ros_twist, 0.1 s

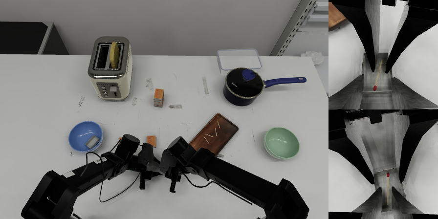R 225 7 18, 11 46 -88, 97 -24 0, 11. L 230 35 15, -3 -81 -59, -100 2 1, 33. Camera -14 23 902, 50 0 -87, 0 -100 1

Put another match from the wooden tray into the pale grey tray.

right_twist: {linear: {x: 0.028, y: -0.078, z: 0.070}, angular: {x: -0.05, y: 0.03, z: -0.31}}
right_gripper: {position: 0.011}
left_twist: {linear: {x: 0.000, y: 0.000, z: 0.000}, angular: {x: 0.00, y: 0.00, z: 0.00}}
left_gripper: {position: 0.032}
